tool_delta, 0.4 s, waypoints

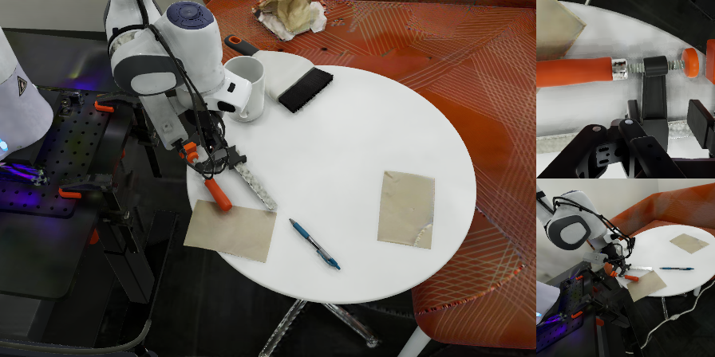R -118 877 672, 0 100 0, -46 0 89, 45. Camera 931, 0 82 57, 100 0 0

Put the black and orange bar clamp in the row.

R500499539500500499499
